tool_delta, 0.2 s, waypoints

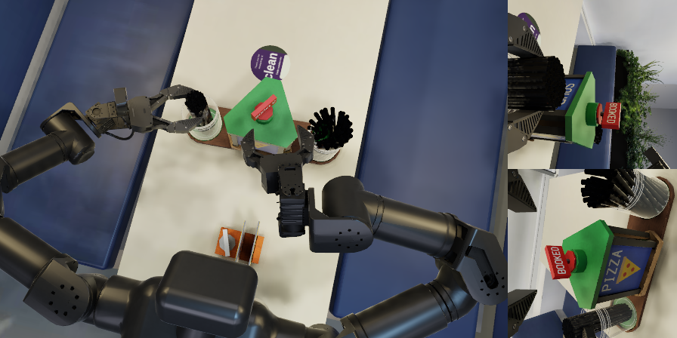R 42 924 249, -5 65 76, -100 2 -8, 94. L -152 1083 356, 96 17 21, 21 0 -98, 66. Camera 1259, -1 98 17, 100 1 0

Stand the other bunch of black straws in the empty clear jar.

R500501500499500500500 L495500501500499500480
